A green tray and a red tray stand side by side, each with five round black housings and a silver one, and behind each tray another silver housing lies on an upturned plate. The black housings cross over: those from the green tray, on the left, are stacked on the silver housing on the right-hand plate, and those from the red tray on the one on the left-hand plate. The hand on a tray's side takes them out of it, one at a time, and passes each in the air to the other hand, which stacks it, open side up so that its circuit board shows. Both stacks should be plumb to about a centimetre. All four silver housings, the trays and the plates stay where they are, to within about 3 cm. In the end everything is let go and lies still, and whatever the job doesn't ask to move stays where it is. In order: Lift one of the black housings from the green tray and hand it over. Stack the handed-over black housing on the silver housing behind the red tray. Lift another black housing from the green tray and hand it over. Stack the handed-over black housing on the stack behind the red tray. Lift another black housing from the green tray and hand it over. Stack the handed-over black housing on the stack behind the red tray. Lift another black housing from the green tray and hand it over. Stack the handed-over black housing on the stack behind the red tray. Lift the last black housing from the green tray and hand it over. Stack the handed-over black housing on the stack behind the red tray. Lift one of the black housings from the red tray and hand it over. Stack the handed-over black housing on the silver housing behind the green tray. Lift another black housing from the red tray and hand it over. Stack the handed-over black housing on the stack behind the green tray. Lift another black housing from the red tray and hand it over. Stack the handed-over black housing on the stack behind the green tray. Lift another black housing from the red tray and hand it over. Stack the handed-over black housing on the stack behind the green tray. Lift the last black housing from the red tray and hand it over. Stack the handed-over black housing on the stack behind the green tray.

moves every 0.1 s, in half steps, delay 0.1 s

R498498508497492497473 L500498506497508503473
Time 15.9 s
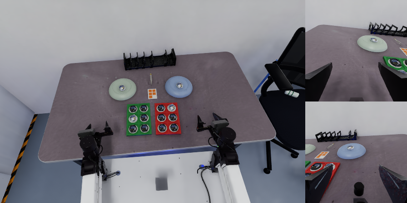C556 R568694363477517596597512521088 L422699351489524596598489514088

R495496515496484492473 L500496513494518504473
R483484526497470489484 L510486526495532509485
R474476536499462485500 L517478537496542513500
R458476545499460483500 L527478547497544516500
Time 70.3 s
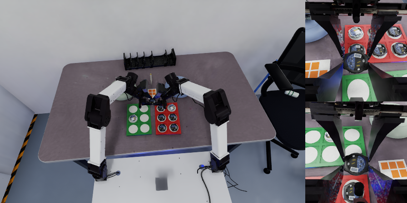C556 R497709391430571500501501600046 L494706392570571499501498400046

L501500498500502500516
L498500499500502500516
R512500502500506500490 L496500501500498500511
R524500504500514500490 L492500504
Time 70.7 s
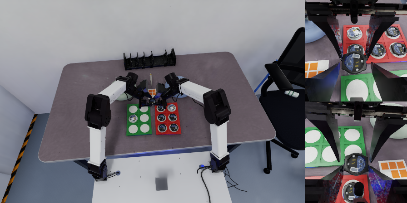C556 R497709391429571500501501600046 L494707391571571498500497400060

R550494514500524500490 L486496504502492501500
R567488526502530501490 L484492505502490501500
R550490522502522501490 L487492508502492501500
R548490522500518500490 L485494508502494501500
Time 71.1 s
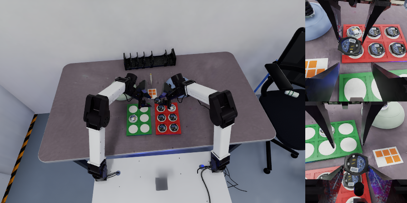C556 R507708394430571511516500599046 L492706391571571500503497400060

R558490523500518500490 L482494505502492501500
R572488530500522500490 L482492505504492501500
R572488532500522500490 L481492507504492501500
R569488533500522500490 L481492507502492501500
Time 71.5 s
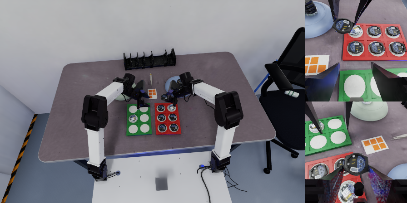C556 R518707399432571519527500596046 L490706390571570502505497400060

R570490531498520499490 L480494504501492503500
R570490531498520499490 L480492504501492503500
R569488533498522499490 L480494502503492503500
R567486534500520500490 L480494502503492503500
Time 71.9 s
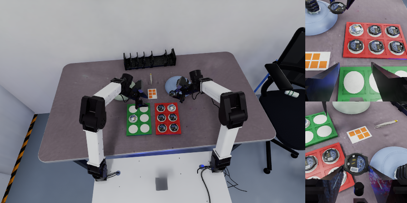C556 R532706406435571527539501592046 L487705390571570504508497400060

R566486536500522500490 L482496503504490501500
R567488539500522500490 L487496502502490501500
R564490537500520500490 L489496503501492503500
R541496524498514499490 L490496505503494503500
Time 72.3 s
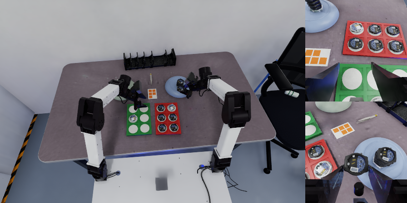C556 R544703413439570536551500586046 L486704389571570506512497401060

R534498519498512499490 L496498505503494503500
R533498521498512499490 L500500506503494503500
R536498524498514499490 L499500508503492503500
R529500520498512499490 L502498507504494501500
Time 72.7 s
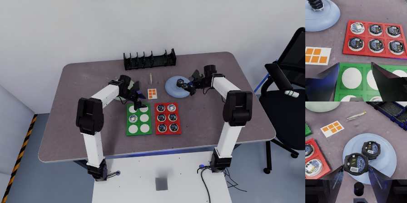C556 R550703418442571540557500582046 L486705389570571508514497401060

R524500516498510499490 L499498508502494501500
R518500510498508499490 L499498508
R513502511498506499490 L500498506
R511502512498506499490 L500498506
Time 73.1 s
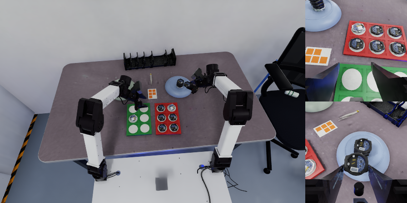C556 R553703420443571542560500580046 L486705389571570509516497401060

R510504514498506499490 L500500506
R510504514498508499490 L500500506
R510504514500508500490 L499500508503496503500
R509502511 L498502508503496503500
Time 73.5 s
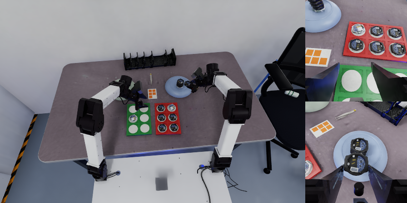C556 R554704422445571543562501579046 L487705389571570509516497401060

R506500508 L496502507
R505500504 L496500507
R505498504 L496498507
R505498504 L496498505
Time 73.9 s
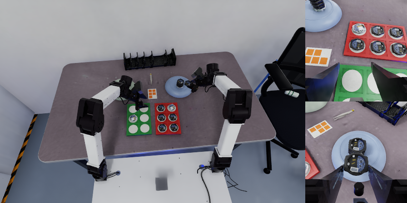C556 R554704423445571544563500578046 L487705389570571510517498401060

R503498503 L497498503
hold
hold
hold
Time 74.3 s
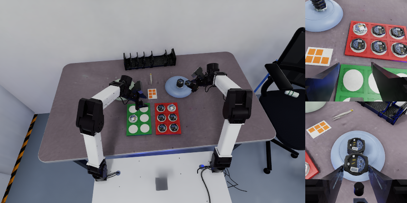C556 R554704423445571544563500578046 L487705390570571511517499401060

hold
R486500510
R472500521
R452504533
R441506540
R460506525
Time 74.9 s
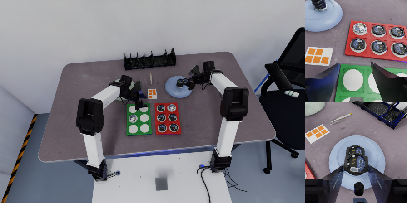C556 R547704429445571544563500578046 L487705390570571511517499401060

R477508514
R484512512
R484514510
R488514505498498499490
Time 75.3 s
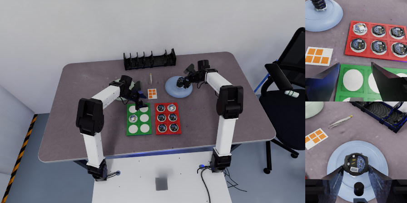C556 R543706432446571544563500577046 L487705390570571511517499401060

R495508503
R496506499
R497504497499500497516
R497504497498500499516
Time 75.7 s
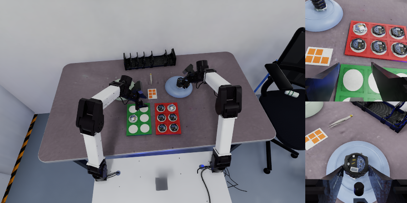C556 R543707432446572544563500577049 L487705390570571511517499401060

R497504497500500500511
R497502497
R497502497
hold
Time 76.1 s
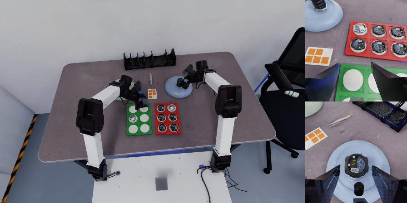C556 R543707432446572544563500577060 L487705390570571511517499401060

hold
R505492491500490500500
R510482482500480500500
R510476457500468500500
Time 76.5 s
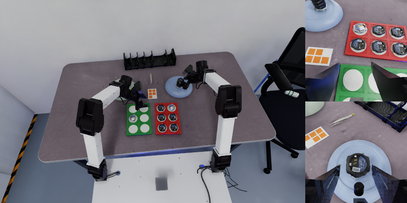C556 R543706431444572541559500580060 L487705390570571511517499401060

R507476433500460500500
R500482448499470502500
R492494445499474502500
R487502431500474500500
